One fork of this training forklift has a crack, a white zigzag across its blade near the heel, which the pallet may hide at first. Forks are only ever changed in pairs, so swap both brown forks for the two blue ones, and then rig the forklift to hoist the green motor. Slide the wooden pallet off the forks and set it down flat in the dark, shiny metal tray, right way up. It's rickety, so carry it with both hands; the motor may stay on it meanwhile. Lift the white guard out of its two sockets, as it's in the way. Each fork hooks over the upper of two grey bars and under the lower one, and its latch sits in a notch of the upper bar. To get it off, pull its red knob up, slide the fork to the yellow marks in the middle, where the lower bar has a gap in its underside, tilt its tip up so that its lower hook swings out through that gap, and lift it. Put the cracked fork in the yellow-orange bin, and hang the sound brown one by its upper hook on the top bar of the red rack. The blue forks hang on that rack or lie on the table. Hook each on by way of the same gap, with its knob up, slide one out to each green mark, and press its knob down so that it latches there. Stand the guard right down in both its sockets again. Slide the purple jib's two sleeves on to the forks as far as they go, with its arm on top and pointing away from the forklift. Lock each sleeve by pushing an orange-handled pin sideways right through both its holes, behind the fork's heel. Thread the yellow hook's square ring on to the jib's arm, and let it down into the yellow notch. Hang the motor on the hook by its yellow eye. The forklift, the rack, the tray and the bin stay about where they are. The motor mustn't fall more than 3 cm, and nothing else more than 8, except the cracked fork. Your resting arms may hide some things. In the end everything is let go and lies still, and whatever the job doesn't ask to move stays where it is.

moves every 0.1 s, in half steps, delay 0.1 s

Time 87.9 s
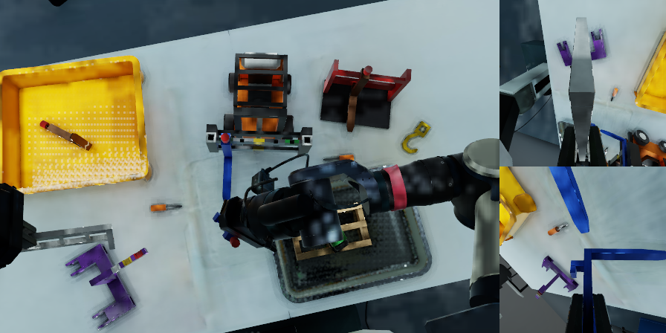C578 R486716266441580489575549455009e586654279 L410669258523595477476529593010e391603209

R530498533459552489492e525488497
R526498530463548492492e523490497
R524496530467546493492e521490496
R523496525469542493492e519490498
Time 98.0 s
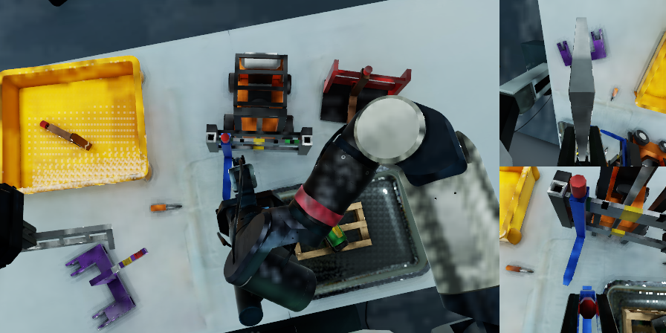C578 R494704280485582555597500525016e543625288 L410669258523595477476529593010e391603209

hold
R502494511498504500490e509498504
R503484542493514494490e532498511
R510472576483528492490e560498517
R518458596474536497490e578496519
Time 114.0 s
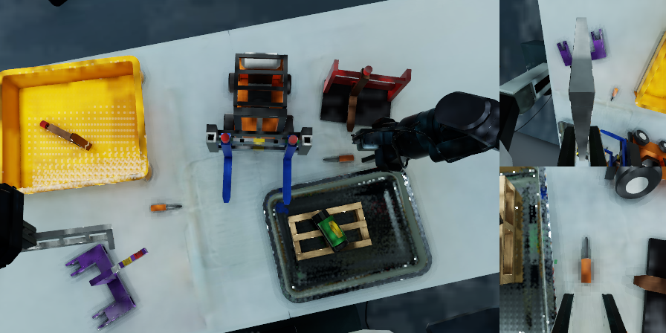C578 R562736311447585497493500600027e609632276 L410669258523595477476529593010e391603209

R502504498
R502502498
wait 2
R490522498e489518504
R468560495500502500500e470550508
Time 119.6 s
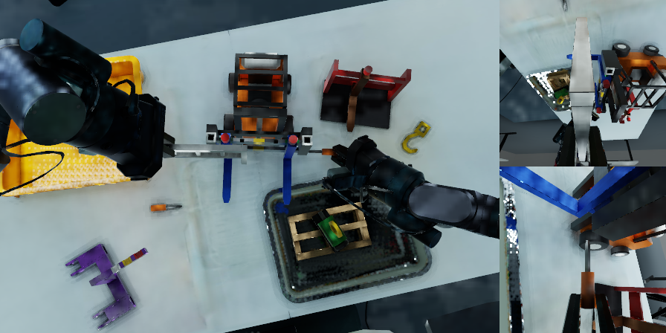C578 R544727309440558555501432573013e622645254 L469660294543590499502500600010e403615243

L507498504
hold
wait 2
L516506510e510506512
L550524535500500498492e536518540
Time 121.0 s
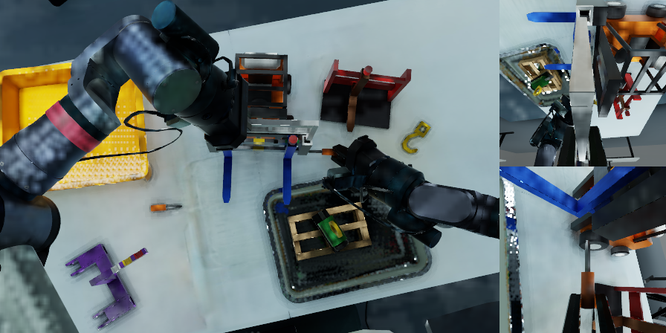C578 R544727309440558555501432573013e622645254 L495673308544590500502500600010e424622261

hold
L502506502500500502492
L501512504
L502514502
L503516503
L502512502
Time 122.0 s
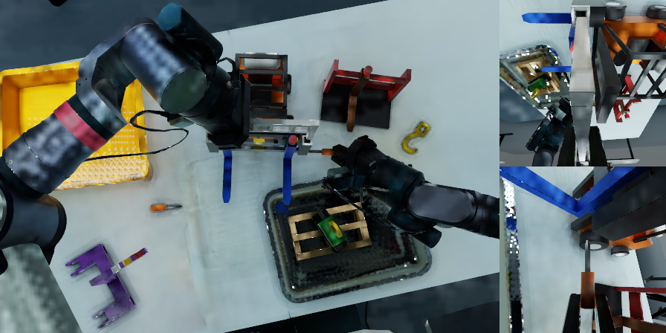C578 R544727309440558555501432573013e622645254 L496676309543590500502499600010e426624261

L500512498
L500514500
L500514498
L498512498
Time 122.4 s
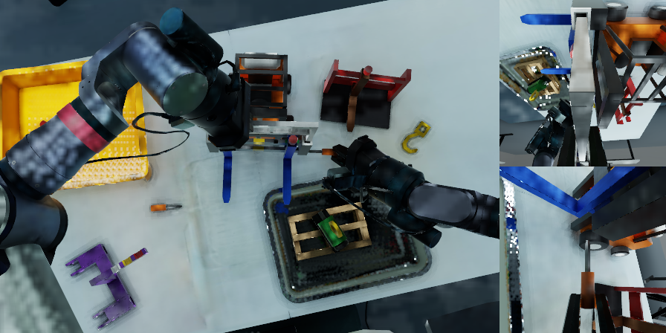C578 R544727309440558555501432573013e622645254 L496678309543590500502500600010e426625261

L500512498
L500512500
L500510500
L500510500
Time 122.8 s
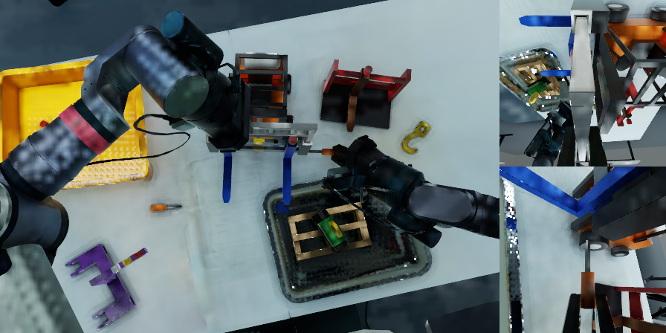C578 R544727309440558555501432573013e622645254 L496680309543590500502500600010e426626261

L500510500
L500508500
L500506500
L500508500
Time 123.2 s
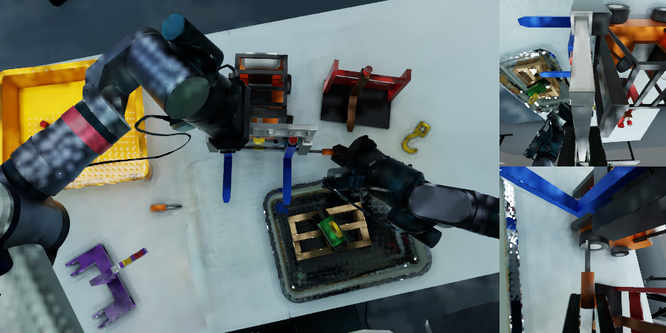C578 R544727309440558555501432573013e622645254 L496681309543590499502500600010e426627261

L500508500
L500506498
L500506500
L500506500
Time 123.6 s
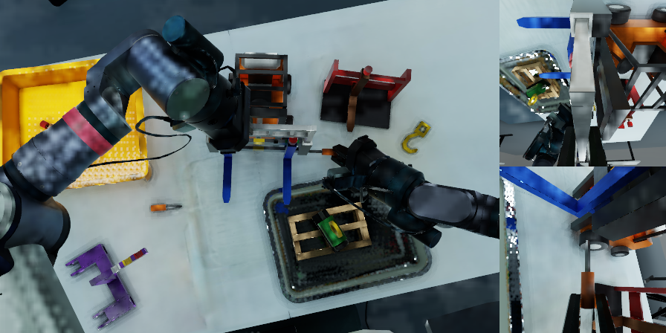C578 R544727309440558555501432573013e622645254 L496683309543590500502500600010e426627261

L500506500
L500506498
L500506498
L500506500
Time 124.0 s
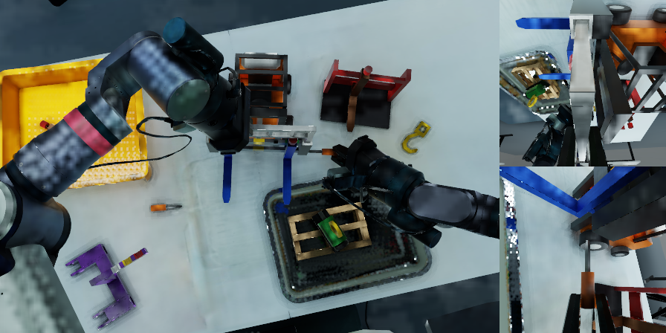C578 R544727309440558555501432573013e622645254 L496684309543590500502500600010e426628261

L500506500
L500504500
hold
hold
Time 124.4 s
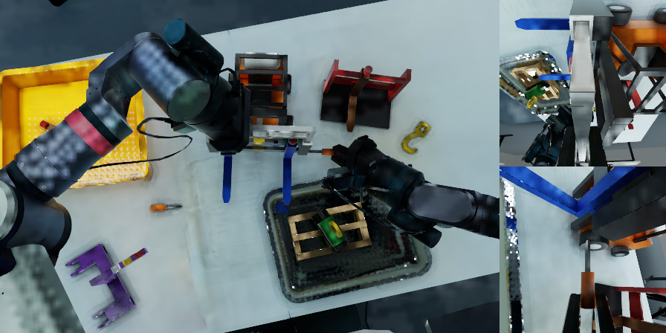C578 R544727309440558555501432573013e622645254 L496684309543590499502500600010e426628261

hold
L500502498500500500515
L500500498500500500515
L500500498500500502511
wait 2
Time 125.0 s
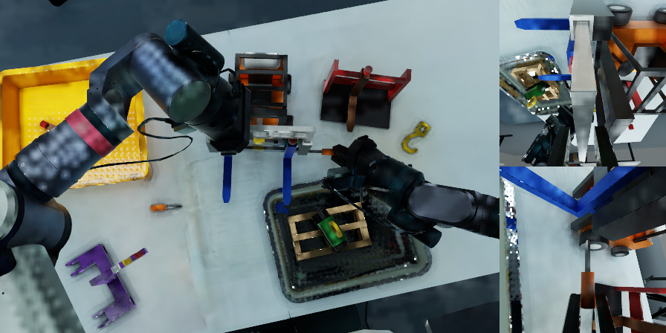C578 R544727309440558555501432573013e622645254 L496685309543590500502500600024e426628261

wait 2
L488478499500500500509
L480458500500500500509
L475450493500500498505
L476454480
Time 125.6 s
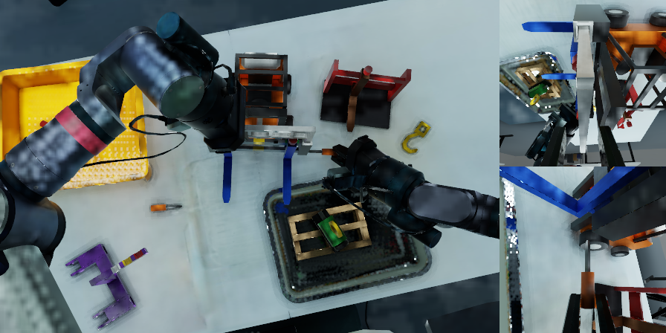C578 R544727309440558555501432573013e622645254 L493680308543590499502500600032e424625260

L464452468
L455446460
L468466477
L489490496
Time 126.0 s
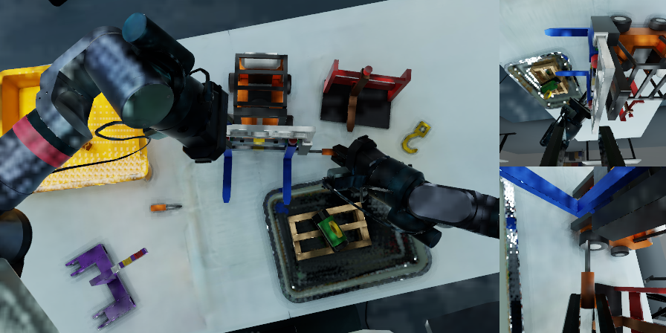C578 R544727309440558555501432573013e622645254 L486669302543590499502500600032e416621256

hold
hold
L487512495499496504500e491502494
L446546484496486511500e471512475
L395588465491472523500e445524449
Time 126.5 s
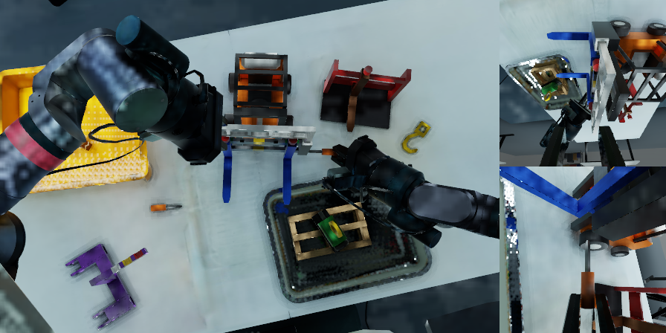C578 R544727309440558555501432573013e622645254 L483672301541591500499500600032e413621253

L352620436489462532500e426528423
L329632400488460538500e419520401
L321628364485460544500e422508385
L329608335485462544500e434490380
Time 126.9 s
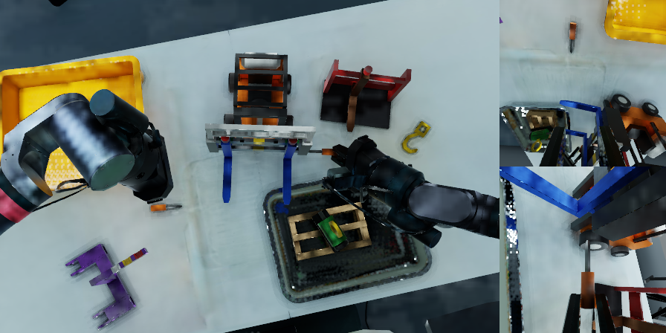C578 R544727309440558555501432573013e622645254 L453695286517599502472503596032e400624237

L350580321485468540500e448472380
L379552321484476535500e465458394
L411528340486482528500e479454416
L442510377490486520500e491458439
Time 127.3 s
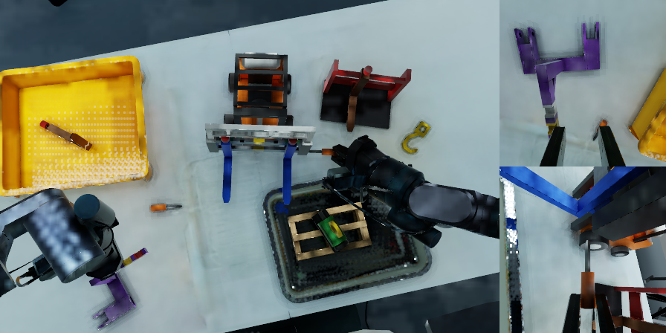C578 R544727309440558555501432573013e622645254 L424710251489599493451501587032e390619216

L467500423493492513500e495472464
L488498471e499486485
L497500493
hold
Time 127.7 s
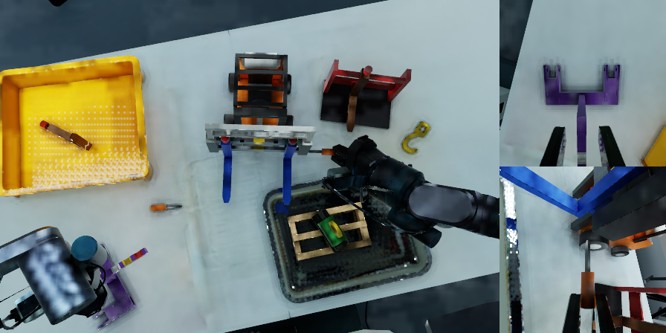C578 R544727309440558555501432573013e622645254 L418711238482598488447500585032e389615209

hold
hold
L502520502502500498500e500512502
L505556505e500542510
L509566498501498496500e501550513
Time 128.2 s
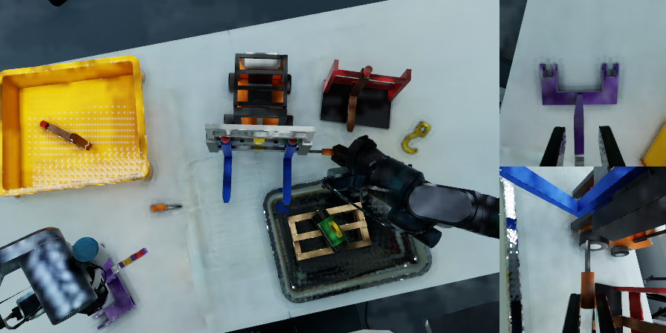C578 R544727309440558555501432573013e622645254 L418714239482598490447499585032e389616209

L509536494e501526506
L501510494
hold
hold
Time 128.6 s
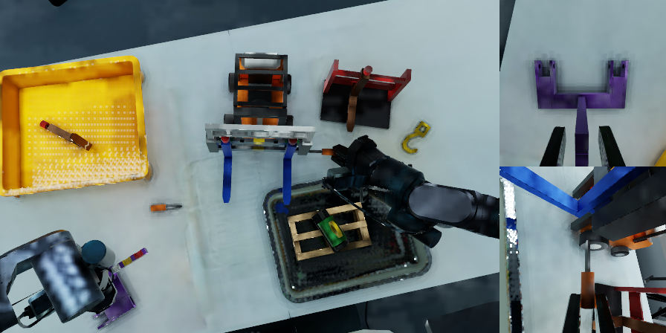C578 R544727309440558555501432573013e622645254 L419720238484598490446500584032e389621210

hold
L500502500500500500468
L500500500500500500468
L500500500498500500483
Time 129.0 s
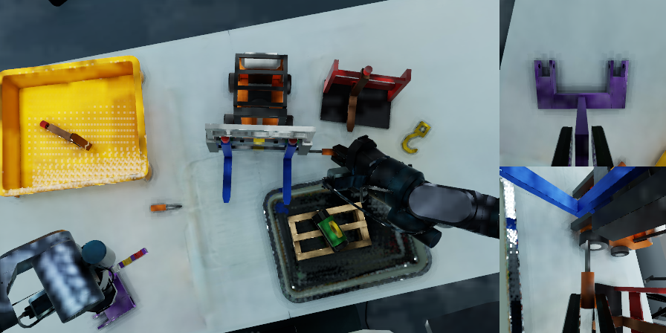C578 R544727309440558555501432573013e622645254 L419720238484598490446499584015e389621210

L500500500498500500490
L500500500500500500490
L500500500500500500490
L500474498
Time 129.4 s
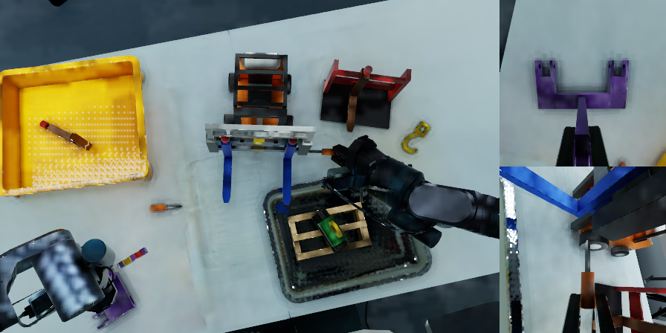C578 R544727309440558555501432573013e622645254 L419720239484598490446500584012e389621210

L500448498
L494444501
L490454498
L475456482
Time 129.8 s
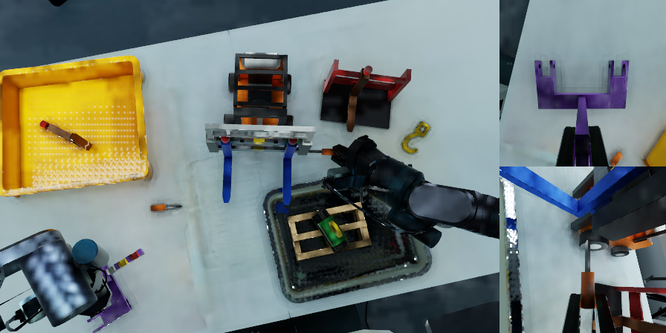C578 R544727309440558555501432573013e622645254 L419712238484598489446500584012e389613208

L463452472
L446442456
L438434446
L457458464
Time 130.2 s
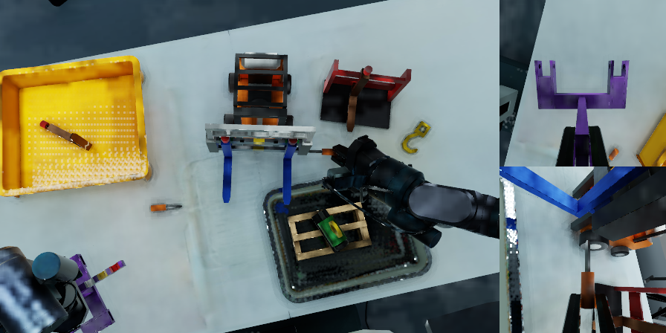C578 R544727309440558555501432573013e622645254 L411701231485598490447500585012e392598200

L484486486
hold
hold
hold
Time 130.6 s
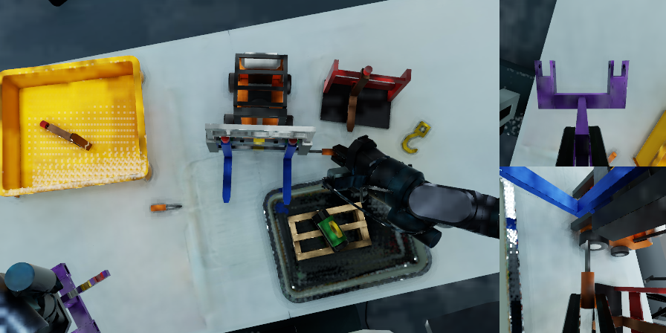C578 R544727309440558555501432573013e622645254 L408698228484598490446500584012e395592196

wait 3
L502502502500502500490e498504502
L512508509498508498490e492514507
L527516518499518494490e486530516
L539522529500526490490e483542523
L552526536499532487490e479556532
L564530544499540485490e481568543
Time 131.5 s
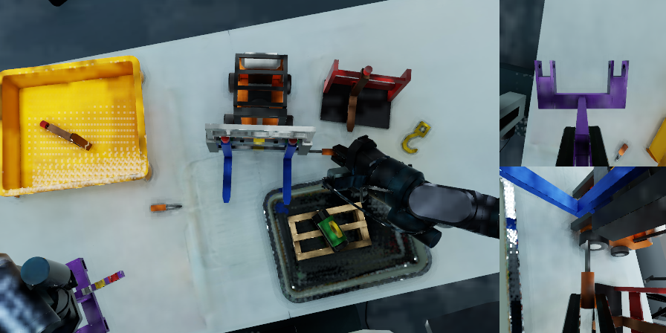C578 R544727309440558555501432573013e622645254 L414701231488599490459504591012e392597199

L579530552501548484490e484574556
L589528554501554484490e492580566
L599524556501560484490e502584578
L608518558505564487490e514582589
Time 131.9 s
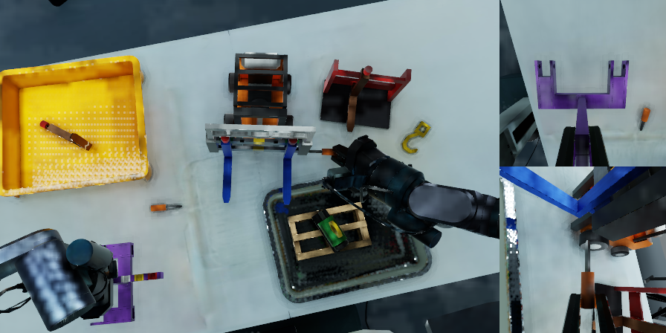C578 R544727309440558555501432573013e622645254 L433708242496600492501508600012e391615213

L615512557506568489490e528578598
L620504552506572489490e542574601
L621498548508574491490e556564602
L622492540511574496490e570554603
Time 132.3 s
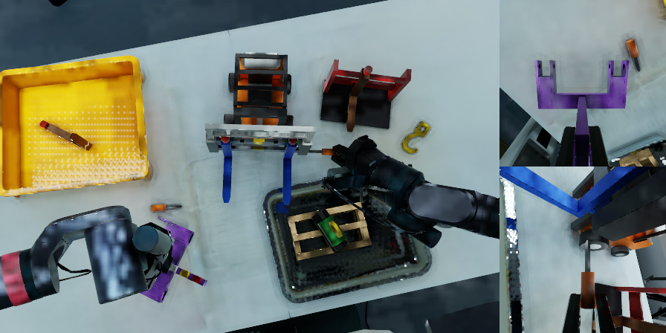C578 R544727309440558555501432573013e622645254 L456710252501600497551502586012e399629233

L620486534513574499490e581544599
L615482527514574501490e589534591
L608478519516570503490e593524581
L602476511516566503490e595514571
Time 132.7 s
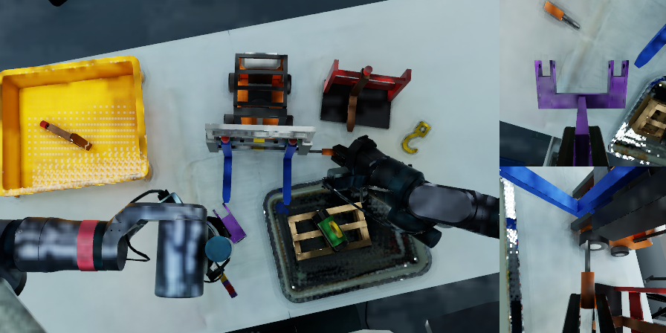C578 R544727309440558555501432573013e622645254 L477707257500600505585497553012e413637249

L591478507515560505490e592506558
L577478502515552507490e586502547
L566480498513544505490e574500534
L554482497511536504490e560498525
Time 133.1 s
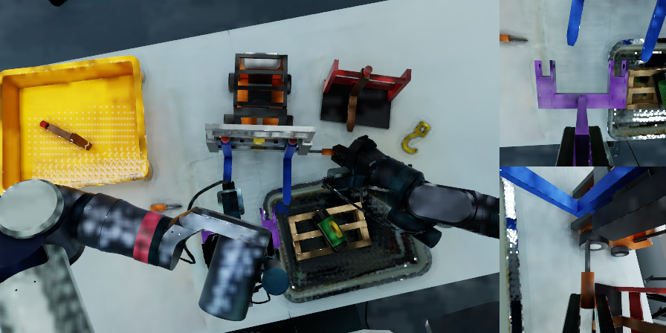C578 R544727309440558555501432573013e622645254 L496702257500599516599498511012e432639261

L537488498507526504490e545496518
L523492499506516501490e527496510
L510496502504506501490e511498504
L503498503
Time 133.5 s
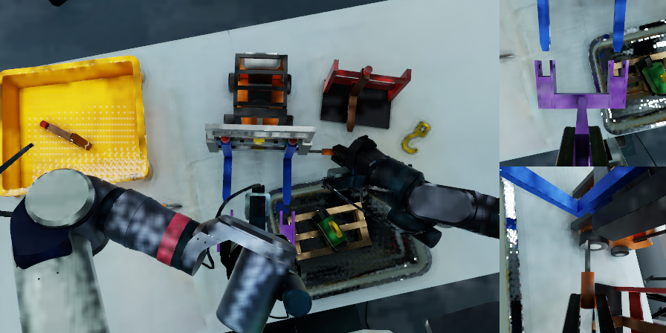C578 R544727309440558555501432573013e622645254 L500701257501598520600500498012e439639264

hold
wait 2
L500502508
L497504514
L495506515e493472505
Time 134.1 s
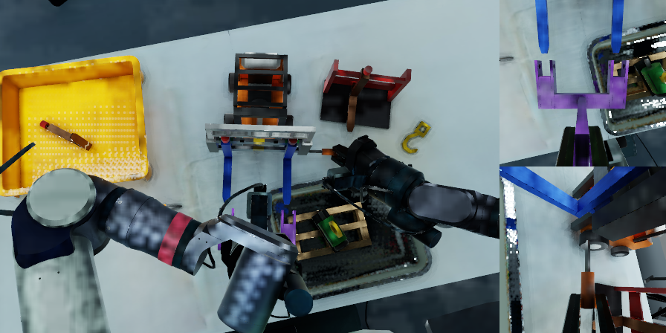C578 R544727309440558555501432573013e622645254 L501701258501598520600500498012e439638264

L495506513e494468507
L496502511
L497500503
L500500508
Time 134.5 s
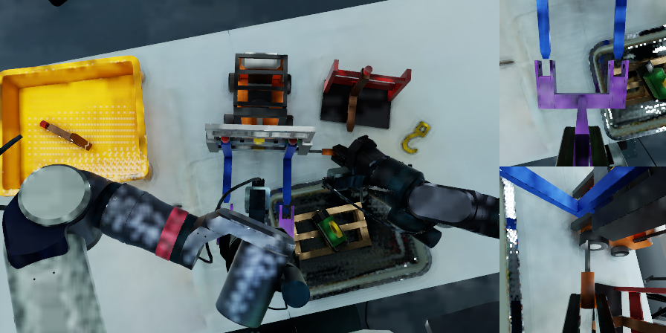C578 R544727309440558555501432573013e622645254 L500702260501598520600500498012e438634265

L501500516
L500498520
L500498520
L502500521e497482503
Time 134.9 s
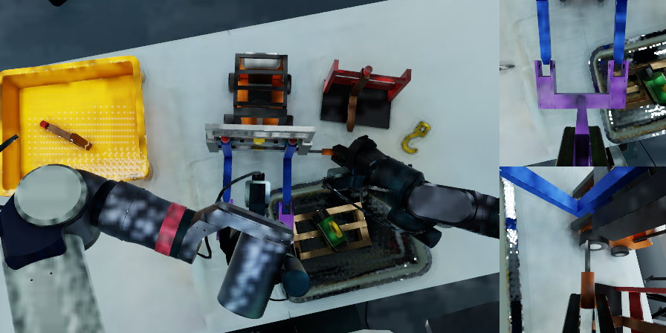C578 R544727309440558555501432573013e622645254 L500702263501598520600500498012e437633265

L502500521e497482503
L497498522
L498498518
L500498518
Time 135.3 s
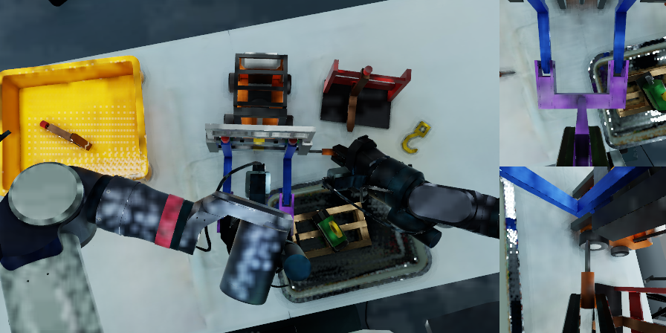C578 R544727309440558555501432573013e622645254 L500702267501598520600500498012e437631265

L502500519
L500500518
L501500516
L500500518
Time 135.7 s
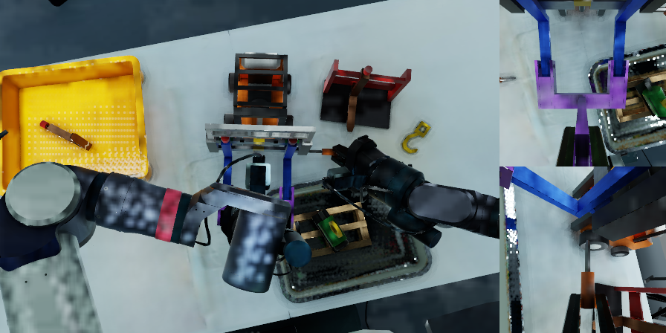C578 R544727309440558555501432573013e622645254 L500702271501598520600500498012e436631265

L502498519
L502498519
L502500519
L502500521
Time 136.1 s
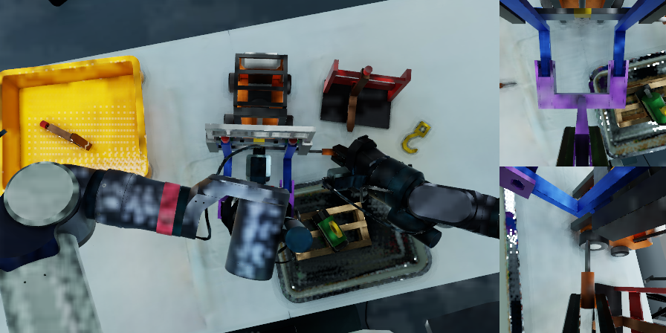C578 R544727309440558555501432573013e622645254 L500702274500598520600500498012e436630265

L501498525
L500498527
L500498527
L500498527
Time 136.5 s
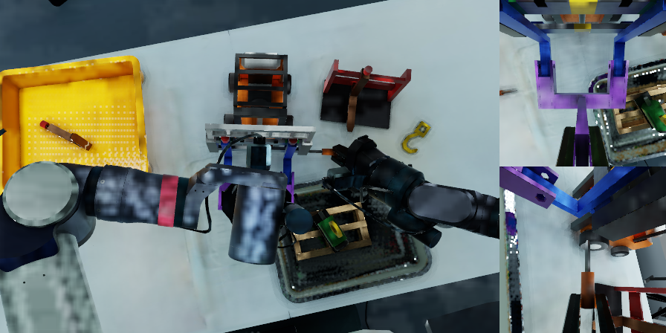C578 R544727309440558555501432573013e622645254 L500702280500598520600500498012e436630265

L501498525
L503500515
L503500513
L503500517
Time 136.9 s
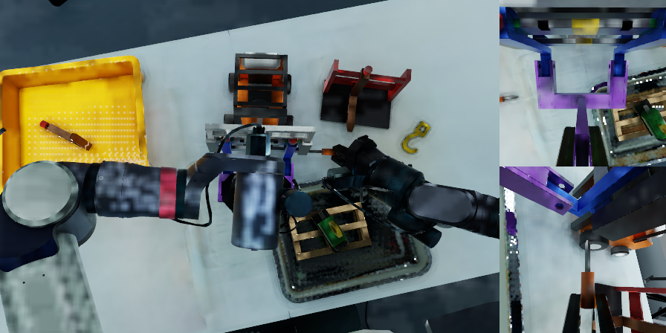C578 R544727309440558555501432573013e622645254 L500702284500598520600500498012e437630265

L503500517
L503500515
L503500513
L501500513
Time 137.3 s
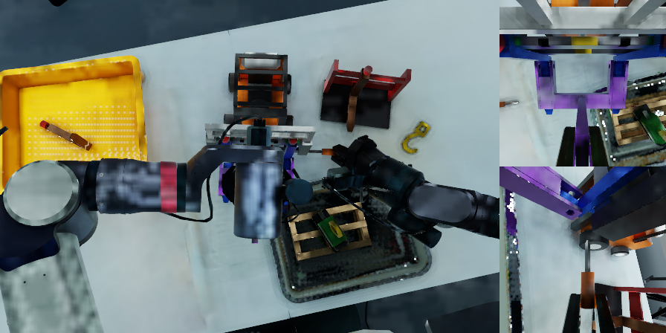C578 R544727309440558555501432573013e622645254 L500702287500598520600500498012e437629266

L502500511
L502500511
L502500509
L502500509
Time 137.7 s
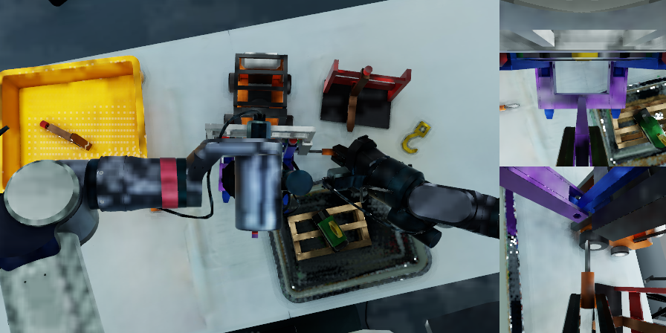C578 R544727309440558555501432573013e622645254 L500702289500598520600500498012e437629266

L503500507
L503500507
L503500507
L503500505
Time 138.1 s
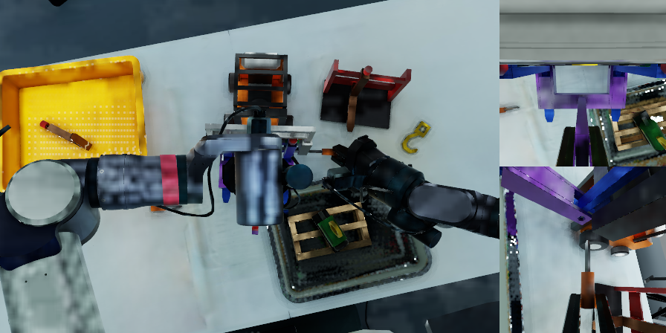C578 R544727309440558555501432573013e622645254 L500702291500598520600500498012e438629266

L502500502
L501500504
L503500505
L503500505
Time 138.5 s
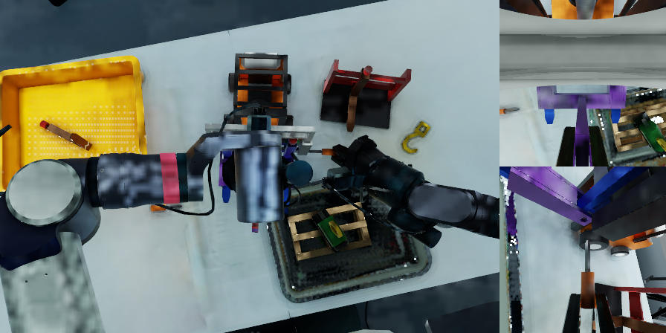C578 R544727309440558555501432573013e622645254 L500702292500598520600500498012e438629266

L501500504
L501500504
L501500504
L503500505
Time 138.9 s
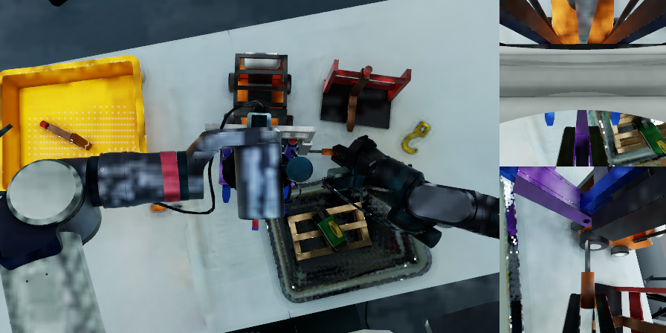C578 R544727309440558555501432573013e622645254 L500702293500598520600500498012e438629266

L503500505
L501500504
L501500504
hold
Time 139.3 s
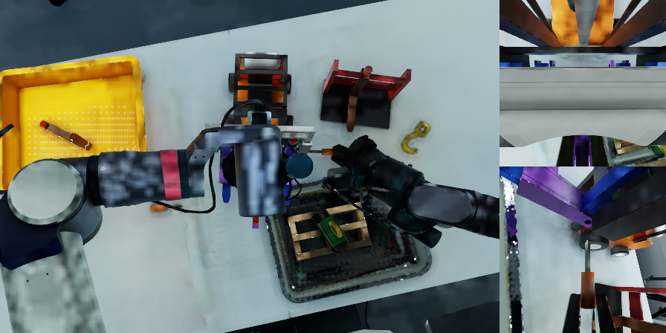C578 R544727309440558555501432573013e622645254 L500702294500598520600500498012e438629266

hold
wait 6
L502500502500500500517
L502500502500500500517
L502500502500500500512
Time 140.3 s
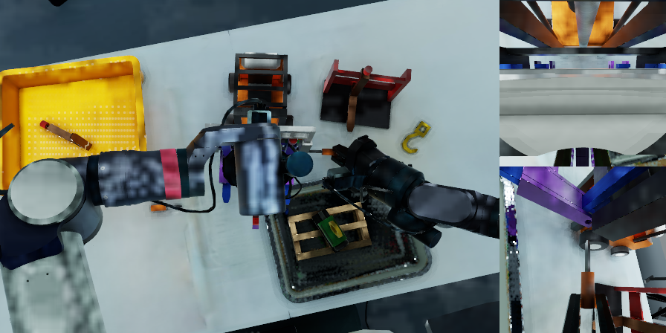C578 R544727309440558555501432573013e622645254 L500702294500598520600500498021e439629266

hold
hold
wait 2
L501476488
L498452479500502498500
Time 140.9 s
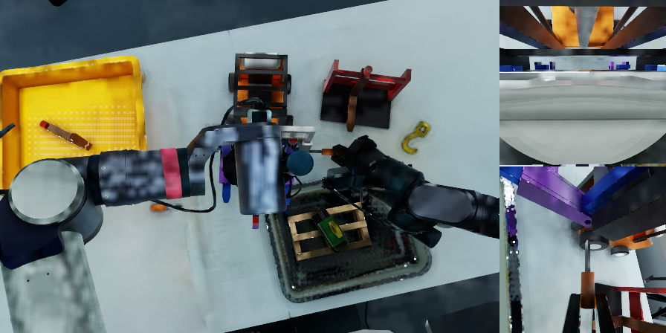C578 R544727309440558555501432573013e622645254 L500701294500598520600500498028e438628266

L487448485502508498500
L475456491504512499500
L460446494507518497500
L450434493509524496500
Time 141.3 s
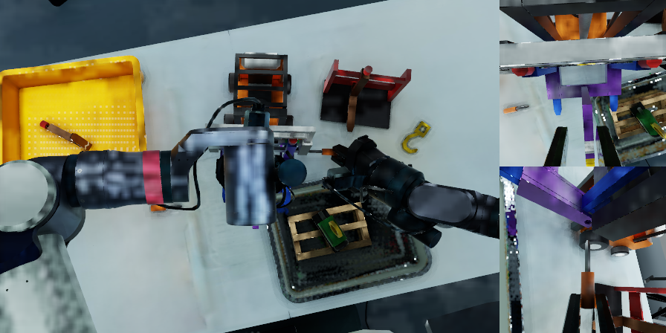C578 R544727309440558555501432573013e622645254 L497691290503598521599499490028e432623264

L444430494509526496500
L444432494509526496500
L465460499507512497500
L488488499
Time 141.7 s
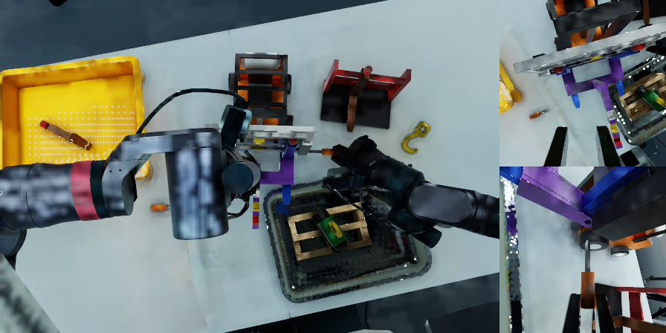C578 R544727309440558555501432573013e622645254 L487678289510596526596497471028e419615257

hold
hold
hold
L499500504e500500500
L499504512502500498500e498502500
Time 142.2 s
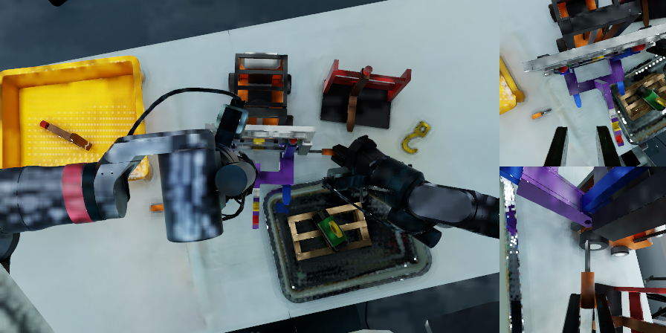C578 R544727309440558555501432573013e622645254 L487678289511596526596497471028e417614256

L501510525505500495500e495504497
L499518535508498491500e493508494
L494524546510498492500e489510494
L492528556514500491500e490512492
